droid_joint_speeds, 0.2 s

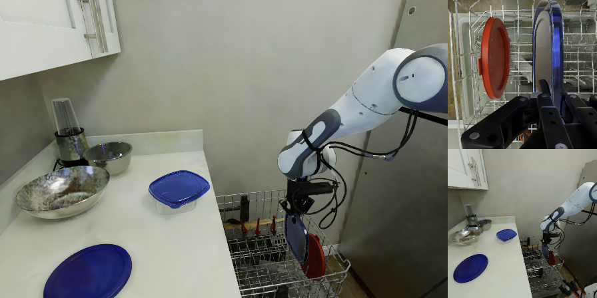R joints 7 24 -1 -123 4 139 10, 523 66 -105, -16 1 -99, 10 99 0, 11. Camera -89 530 517, 87 -26 -42, -28 -96 0

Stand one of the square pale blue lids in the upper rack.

[0.01, 0.31, 0.03, 0.07, 0.01, 0.23, 0.02, 1.00]
